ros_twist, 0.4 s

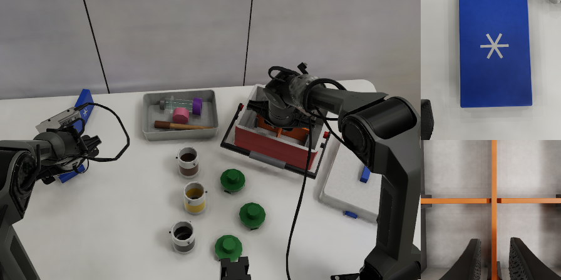R 418 -208 88, 30 -16 -94, -49 -87 -1, 18. L 372 318 70, 42 28 -87, 55 -84 0, 86. Camera -211 34 919, 58 -6 -81, -10 -99 0

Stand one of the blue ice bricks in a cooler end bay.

right_twist: {linear: {x: 0.000, y: 0.000, z: 0.000}, angular: {x: 0.00, y: 0.00, z: 0.00}}
right_gripper: {position: 0.018}
left_twist: {linear: {x: 0.021, y: 0.009, z: -0.073}, angular: {x: 0.00, y: 0.00, z: 0.00}}
left_gripper: {position: 0.087}
